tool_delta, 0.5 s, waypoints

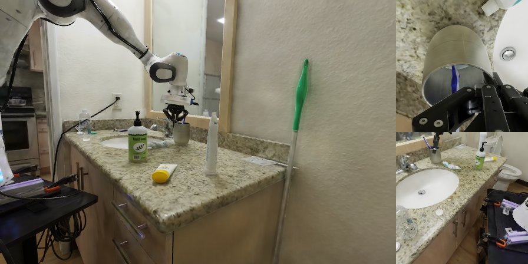R -116 123 1024, -9 95 31, -99 -10 3, 6. Camera 221, 1 15 99, 100 -4 0

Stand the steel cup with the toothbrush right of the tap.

R493489503500499497530
